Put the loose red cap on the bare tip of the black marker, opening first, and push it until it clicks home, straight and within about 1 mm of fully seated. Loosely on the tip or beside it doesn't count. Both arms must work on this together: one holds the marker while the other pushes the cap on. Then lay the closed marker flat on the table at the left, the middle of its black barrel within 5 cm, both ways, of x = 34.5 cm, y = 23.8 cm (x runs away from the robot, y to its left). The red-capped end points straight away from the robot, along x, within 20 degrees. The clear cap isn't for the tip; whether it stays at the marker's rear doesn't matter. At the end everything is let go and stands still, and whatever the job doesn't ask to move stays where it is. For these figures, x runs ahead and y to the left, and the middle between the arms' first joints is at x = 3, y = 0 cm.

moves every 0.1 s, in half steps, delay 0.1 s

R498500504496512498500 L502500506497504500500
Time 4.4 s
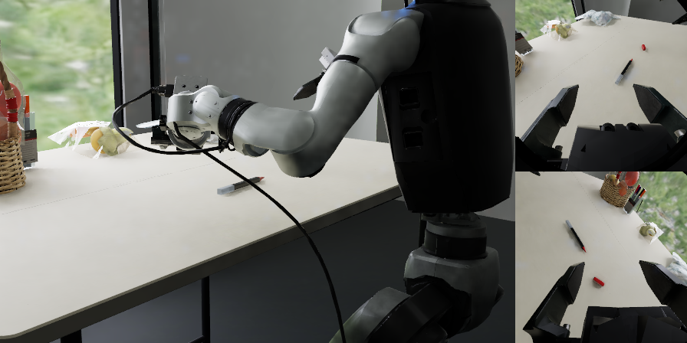C513 R520549589412547491468456584082e597537568 L473555529498538592600504500082e510541459

R498502507489524496500 L506500510496506501500
R495504510485534495495 L512502519493510501495
R495508515482540495495 L513502523491510502495
R495510515480542496494 L514502528490512504494
R495510512480544496500 L514504528490510504500
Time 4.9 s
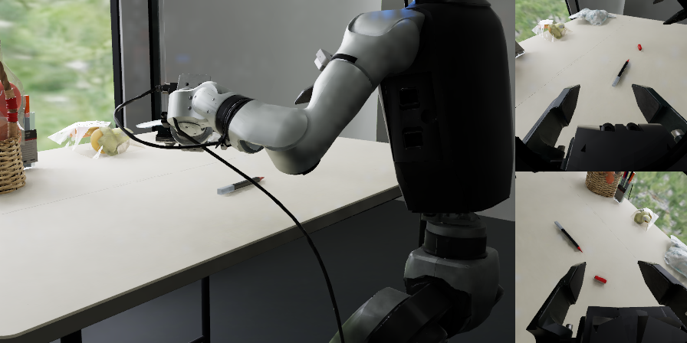C513 R519551591414550504484465592077e596539567 L475555533503541591600504495077e508541461

R496512511482544495500 L514504528490512504500
R496514511481544493500 L517504528489512502500
R499516511481542493495 L517506528489512502495
R501518510482542492495 L515508526489510502495
R502518509482542492494 L514508528490510504494
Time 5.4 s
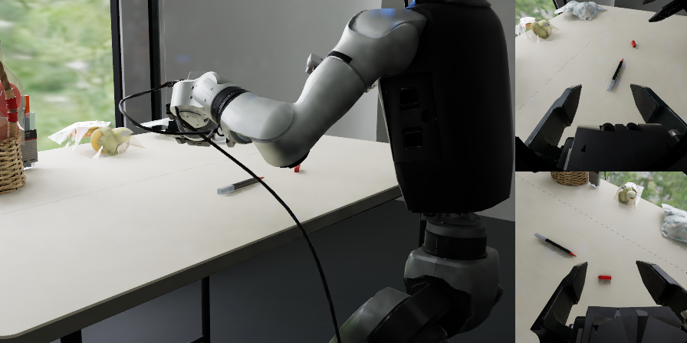C513 R518554594420556523514480597071e588543565 L479556539510547588599505486072e505539466

R502518509482544492500 L514508528491510502500
R504518510484544490500 L514510528490510501500
R505518509484544490500 L514510528490510501500
R505522512486542493495 L515512529490512504495
R507514507491528492495 L509508519494508502495
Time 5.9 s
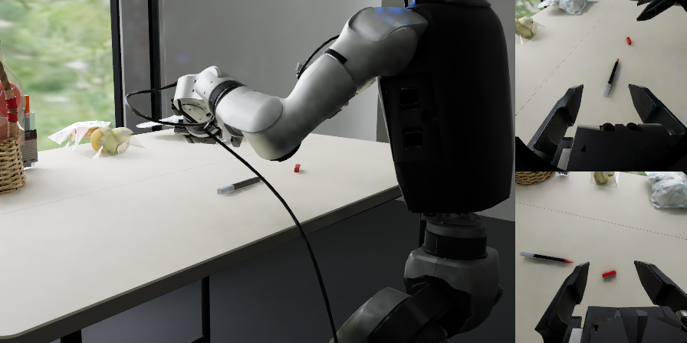C513 R517558595432563538543492590066e576546560 L482558545517552584597504477067e502538471

R505510506489528491500e492488515 L507508517494508502500
R499508499485530492500e485484516 L509506522494508502500
R488512484476532497500 L512508529493510504500
R488516487476536497494 L514512528490512504494
R493516495480538496494 L514514528490512504494
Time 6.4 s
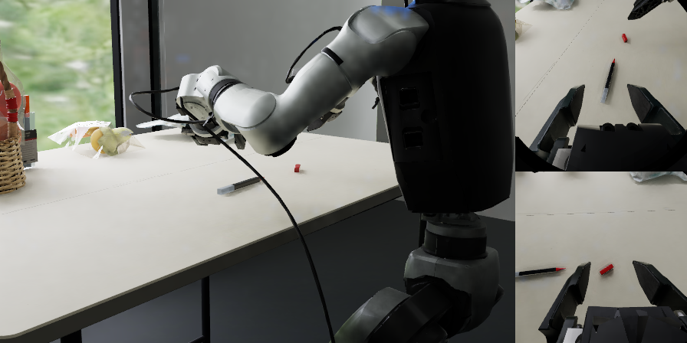C513 R519562597448571548566497575062e571546559 L485560550522556580595504471062e501537477

R497518500482538495494 L512514529490512504494
R499516501482540495500 L513514526491510502500
R500514503483540493500 L511514528493510504500
R499516501485540492500e471488488 L513516526493512504500
R497516503485540492495e476486494 L511516528491512505495
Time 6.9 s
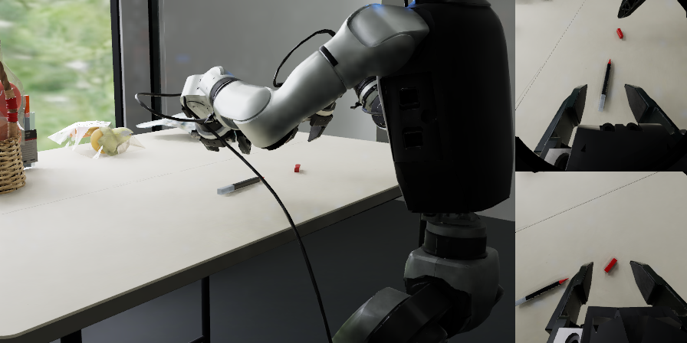C513 R519567598467580550586505550055e560545552 L489563555528562573593502463056e500536484

R490512498483538493495 L510516526491512505495
R486508496483536496495 L508518525491512505494
R493512498485538492500 L510518523493512504500
R494512500486536493500 L509518522493512504495
R493508498489530494500 L507516520493510504500
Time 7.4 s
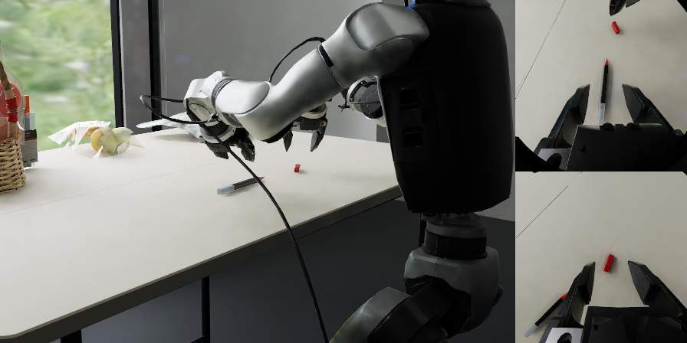C513 R520571598486589544598505520049e555541551 L491568560534566567589500455048e500535491

R492504499492524497500e472476493 L505512517494508505500
R490502498493524495494e471474494 L503510513496508504500
R492502499492524494494 L503508513496510504500
R496500504492524494500 L502506514496510504500
R493498501493520495500 L501504513497508505495
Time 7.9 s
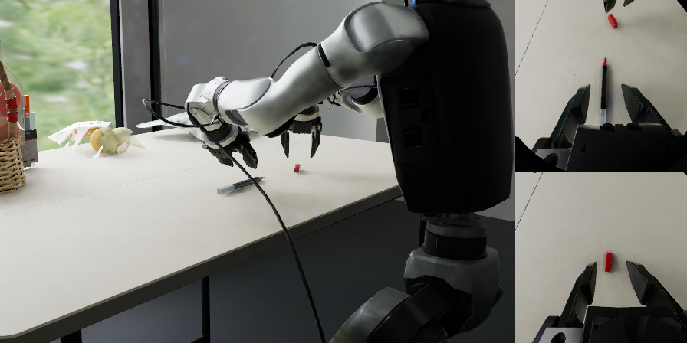C513 R520575598499593536600503497043e550537551 L493572563537569562586498450046e501534496

R494496502496520496500 L501504510497508505495
R493492504500512497500 L502500509498506504500
R491488505e487484498 L501496507498504504500
R491484505507498499500e489488496 L500492506
R491484505507496499500 L501492507
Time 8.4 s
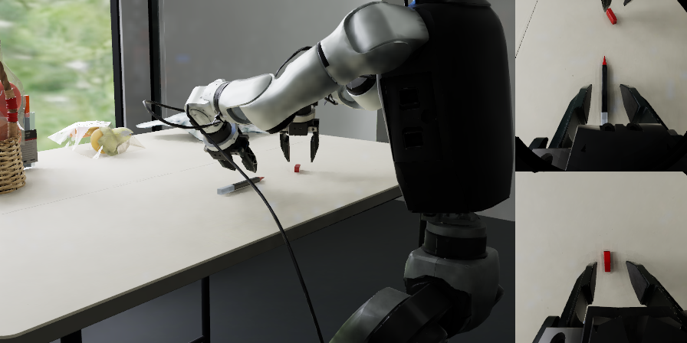C513 R521576597505595530599499484043e549534552 L493574563539571559585497447042e501533499

R490482506508494501500 L499490508
R487482506508494501500 L499490508
R488484505506496500500 L500492506
R491490502
R497496500
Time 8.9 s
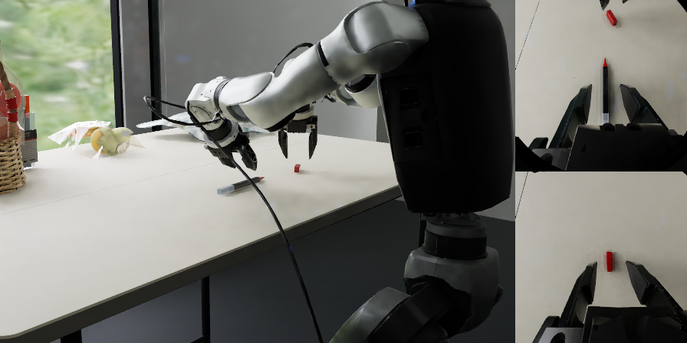C513 R520575598505595532599500485043e548533552 L493573564538571559585499447042e501533499

hold
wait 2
R500508497500498500494 L500510497
R500514494500498500494 L499520496
R500520494501498499493 L499526496500500500492
R502522496 L500528494500500500492
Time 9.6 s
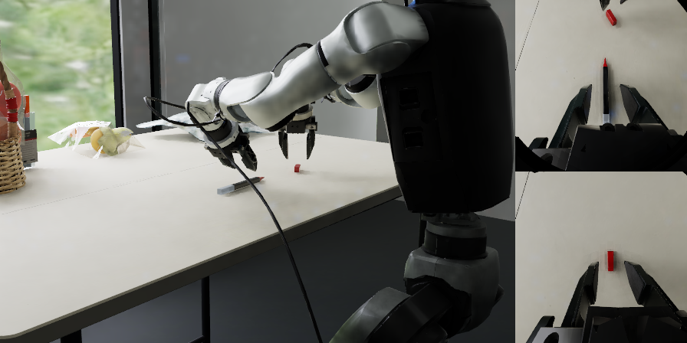C513 R520575597505594533599500487037e548533551 L493573564538571559584499446040e502533499

R501522499 L500526494
R502524496 L500524494
R503518497 L499518496
R504516499499500499500 L499518496
R504518499e496498493 L502520496
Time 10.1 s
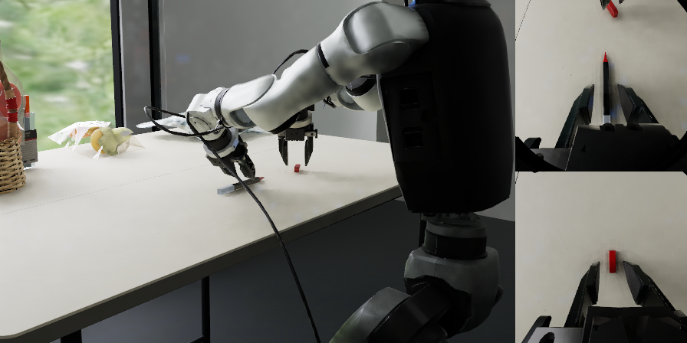C513 R519578597504594534599500487034e548534551 L493577564538571559584500446035e502534500

R506516498e496498493 L500518497
R509512498499500499465 L500512497500498500465
R504506499499500501465 L499510496499498499465
R501504499499500501479 L500504497500498500479
R502508496497500500490 L500504497500500500492
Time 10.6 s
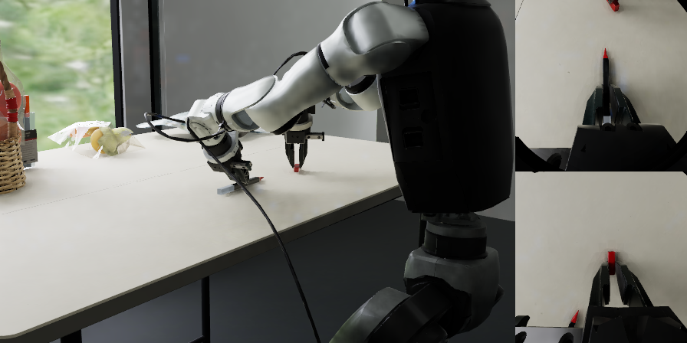C513 R519580597504594534599500488010e548534550 L493579564538571559584499446009e503534501

R502506496497500500490 L500502497500500500492
R503506497499500499490 L500504497500500500492
R503506497 L501502499
R503506497
R503506497
R503506497
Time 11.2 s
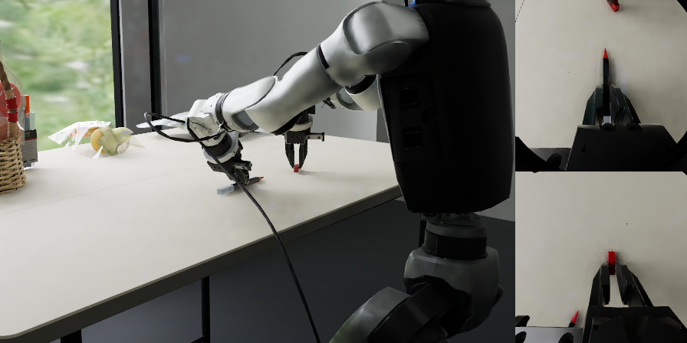C513 R519580597504594534599500488010e548534550 L493579564538571559584500446009e503534501

R503504497
R503506497
R503504497
R503504497
R503506497
R503506497
R503506497
R503506497
R503502497507492496490 L500500497
R501498499516482491490 L501496499
R504492502526474487490 L500492500
R503486500529468485490 L499488499
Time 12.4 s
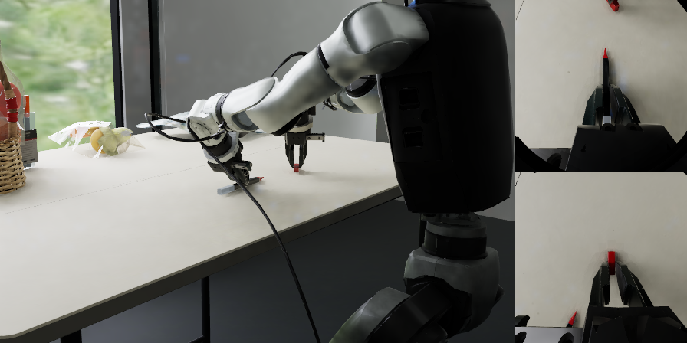C513 R519580597504592540600499493010e548536548 L493579563537572559585500447009e503534500

R501482501532468485490 L497484500
R499478501535466485490 L500478503
R496474504536466487490 L501474507504504502492
R491468505538466488490 L499472508504504502492
R487464503536466489490 L499472508506504500492
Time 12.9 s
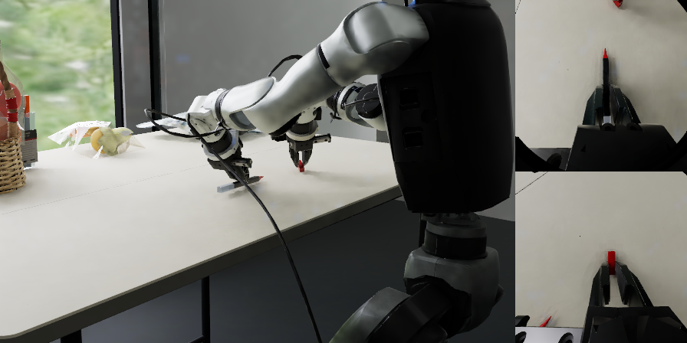C513 R521578597503580559598486515010e552542543 L493578562538573557585498447009e502534499

R487472501526476493490e515514490 L499472511507504502492e496492501
R489480499514488498490e509508498 L499474514508504503492e496494501
R494486502507496502490e505502506 L499478514507502502492e497494503
R496486501514488498490 L498474513507502502492
R494488500511488498490e514510504 L498474513507502502492e496492501
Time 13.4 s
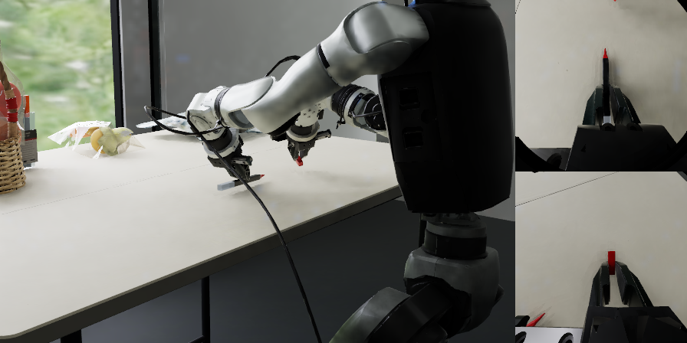C513 R520575597498572570594478526010e555545541 L493577562538573556584498446009e502534498

R493488501510492499490e511506506 L498474513507502502492e497492503
R492490499e506502510 L499478514507502502492e498494504
R495488497511488498490 L498474513507502502492
R496492496510488496490e515510505 L496474514508502503492e497492503
R493484495519480494490 L496470514508504503492
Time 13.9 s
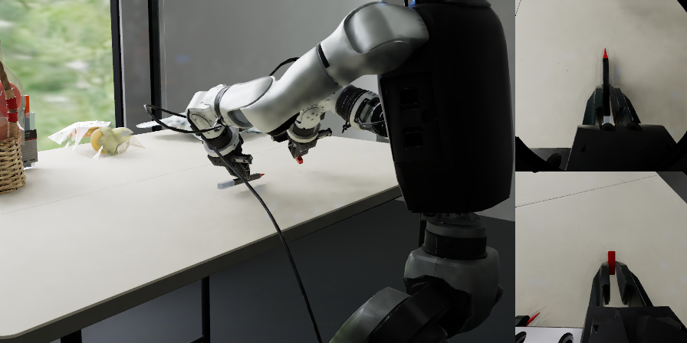C513 R519574597495567574591473530010e558547543 L494577561538573556584498446009e502534498

R489478496526474493490 L496466514508502503492
R490476495532468491490 L498464513507504502492
R489472494535466491490 L499462511507504502492
R488472492535466491490 L499464511507504502492
R488474492533468489490 L499464511508504503492
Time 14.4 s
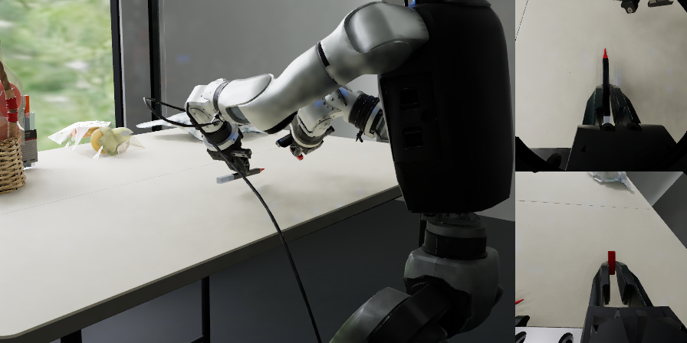C513 R518571597483553583581460542010e565551544 L493574561539573556583498445009e501533498

R488474489533468489490 L498464513508504503492
R489476491533468489490 L498462513508504503492
R491476490535468491490 L498462513508502501492
R489476488533468492490 L499462511508502501492
R489478488533468492490 L499462511510504502492
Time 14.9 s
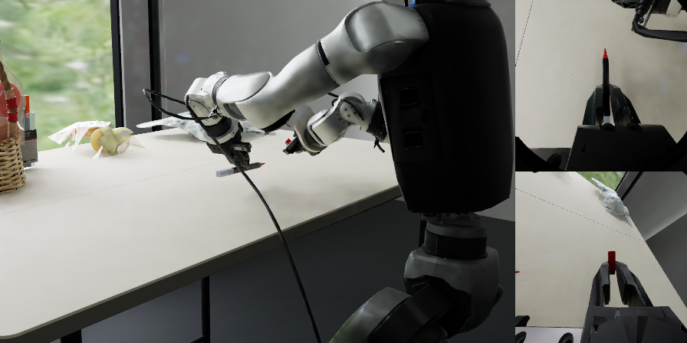C513 R516567594466534588564440548010e574552548 L493571561539573556583499444009e500532497

R489478488532468491490 L498460513508504503492
R492478488532470491490 L498460513508504503492
R492478488532470491490 L499460511508502503492
R492480488532470491490 L498462510510502502492
R492480488533468492490 L499460511508504501492
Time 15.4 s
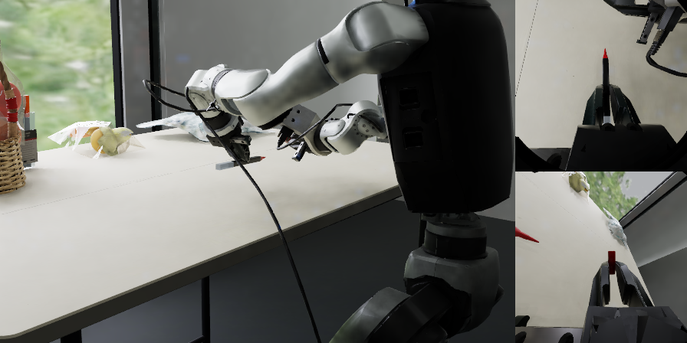C513 R515564592447518583545423546010e581550554 L493568561539574555582500443009e499531496

R491480487533468492490 L498462510508504501492
R491478487532468493490 L498462510508502501492
R489478488532470493490 L497462508508502503492
R489476488533470492490 L499462508510504502492
R488476489533468492490 L499462508508504503492
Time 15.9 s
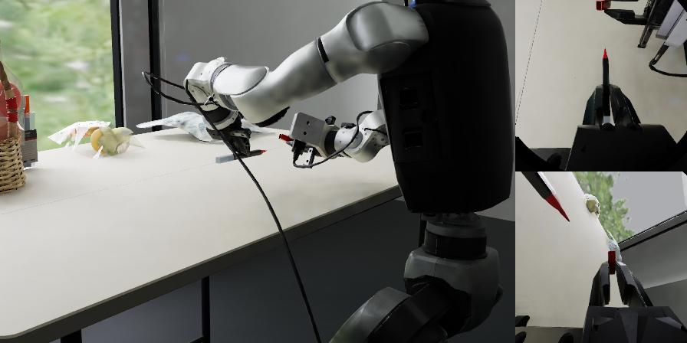C513 R513563588429506570527410535010e587546561 L494565560539573555581500441009e498530495

R491478490533470492490 L499460508510504502492
R491478490533470492490 L499460508510502502492
R491478490533470492490 L498462510510502502492
R492478491535470491490 L499464511510502502492
R491480492533468492490 L498466510507502502492
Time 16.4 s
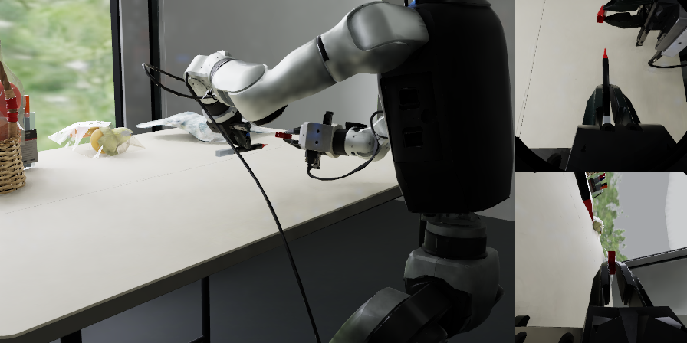C513 R511561584414500551511402518010e590540567 L494562560540573555580501440009e498529494

R491482492533468492490 L498468510507502502492
R493484495529474493490 L498470510507502502492
R495486497526480496490 L498474510510502502492
R497486503516490500490 L498476510510502502492
R497486508508496503490 L496476511510502502492
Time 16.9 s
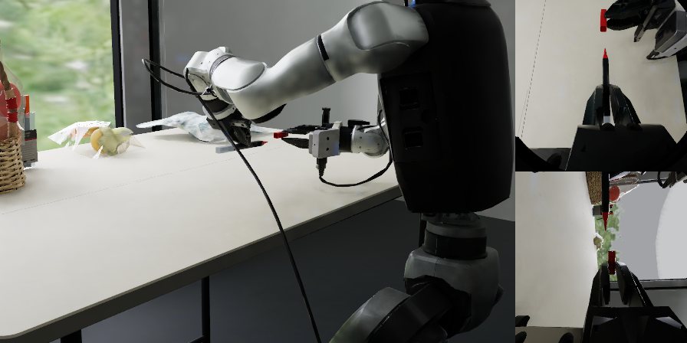C513 R510560581405499531501400500010e591535571 L494560559540573555580501440009e497528494

R498484510 L498478510507502502492
R498484513504502504490 L497482508
R498482513504502504490 L497488505
R498482513504504504490 L498494504
R496482511502504506490 L499498501
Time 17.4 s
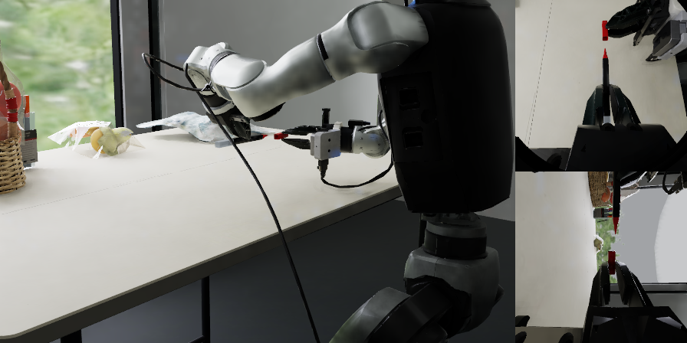C513 R510560581404499529501400498010e591535571 L494558561540572557579504439009e497528495

R498488507
R499494501
hold
hold
hold
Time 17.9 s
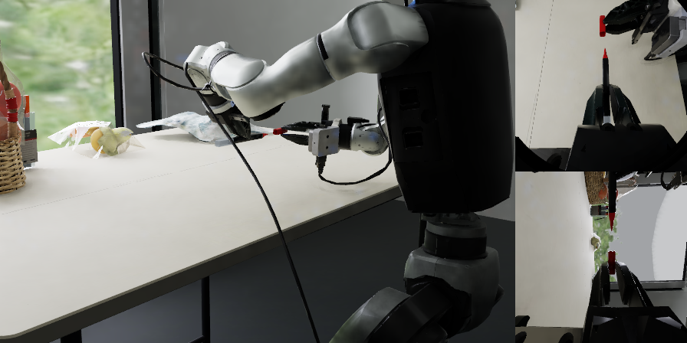C513 R510558583405496531503400497010e591534571 L494558561540572557579504439009e497528495

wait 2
R498500494
R495502488497498503490
R494502484
R497504487496498501490
R500504494
R502504496
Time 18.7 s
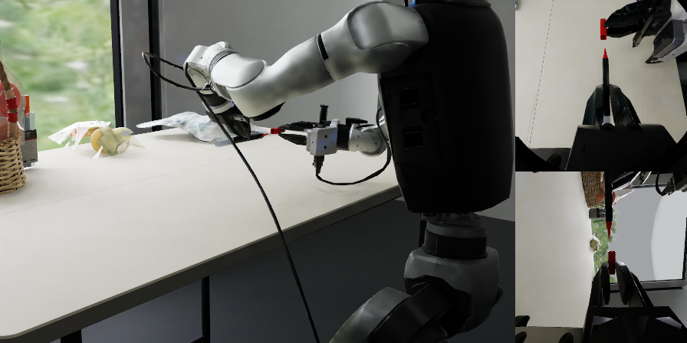C513 R509558580405495530505400498010e590535571 L494558561540572557579504439009e497528495

R501504499
R501506499
R501506499
R501506499
R501504499
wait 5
R499502499
R497504497
R493504493
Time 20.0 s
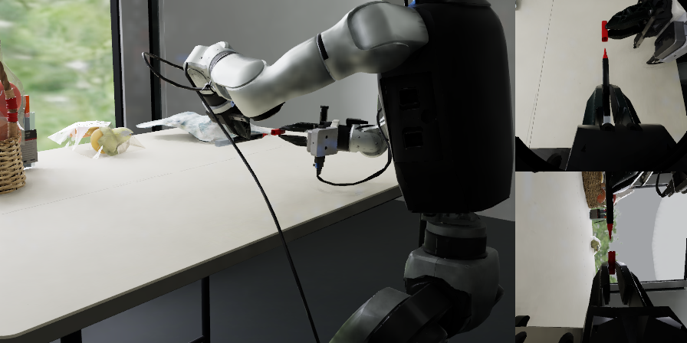C513 R509558580405496530504400499010e590536571 L494558561540572557579504439009e497528495

R492502491
R492500491
R491498490
R488496484
R487496482
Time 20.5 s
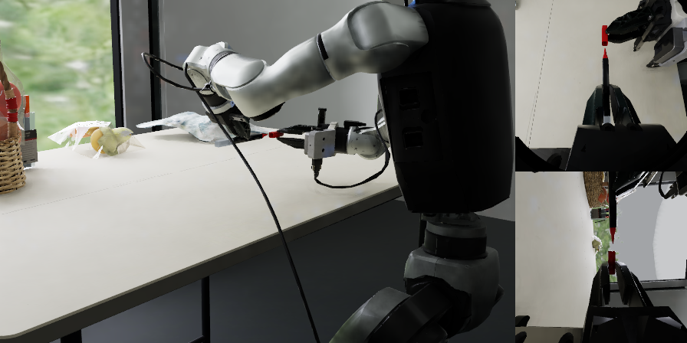C513 R508559579405496531504400500010e589537570 L494558561540572557579504439009e497528495

R484496479
R483496475
R488498481
R490500485
R488500484
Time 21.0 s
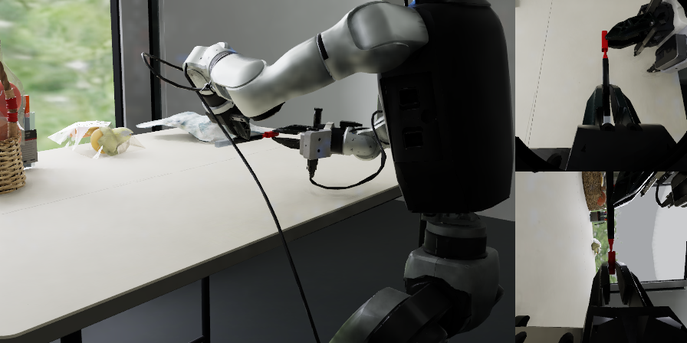C513 R505559575405496531505400500010e587538569 L494558560540572556579504439009e497528495

R488500484
R488500484
R488500484
R488500484
R488500484
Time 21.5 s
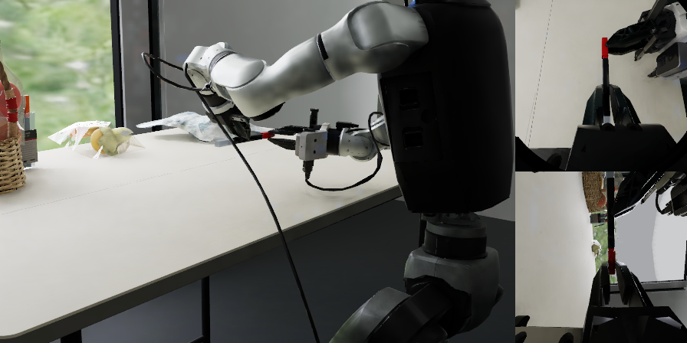C513 R503559573405496531505400500010e585540568 L494558561540572557579504439009e497528495

R487500482
R487500479
R486500478
R486498475
R485498474
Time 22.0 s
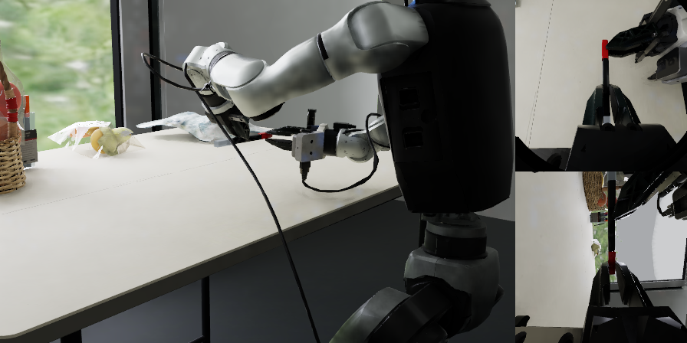C513 R502559572406496533504400498010e584541567 L493558560539572557580504440009e497528494

R482498471500494500490 L504498502
R481496466499492501490 L505498503
R500500500500500500490 L508498503
R500500500 L510498505
L510498505
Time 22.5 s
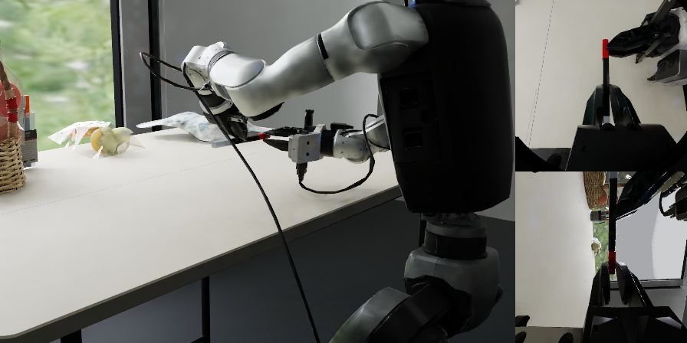C513 R501559572406496535503400497010e582542566 L493558560538573557580504440009e497528494

R496500496 L508496503
R496500493 L507496502
R496500493500498500527 L505496503
R496500493500498500527 L505496503
R496500493500498500521
